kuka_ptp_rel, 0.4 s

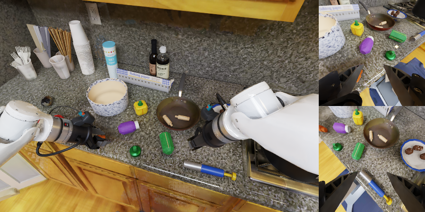R joints 66 -67 -64 -109 138 35 6, 458 -80 138, 33 26 -91, 61 -79 0, 73. L joints -33 5 33 -111 -68 47 -33, 433 274 72, 45 -49 -75, -64 -76 12, 54. Camera 87 -15 668, 68 15 -72, 21 -98 0

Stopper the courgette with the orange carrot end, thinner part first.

R: PTP_REL {A1 -2.24, A2 -10.76, A3 5.01, A4 0.24, A5 20.31, A6 -5.36, A7 -12.61}
R: GRIP(74.2)
L: PTP_REL {A1 2.76, A2 -0.88, A3 -0.21, A4 16.82, A5 14.63, A6 -22.28, A7 -25.99}
L: GRIP(54.2)
